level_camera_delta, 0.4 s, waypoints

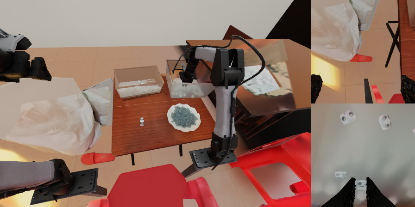R 237 533 624, -1 100 8, 100 1 8, 16. L -384 271 311, -6 90 43, 99 -1 16, 94. Camera 577, 5 77 64, 100 -7 0

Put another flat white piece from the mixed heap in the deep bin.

R504528494495501500515 L500500500
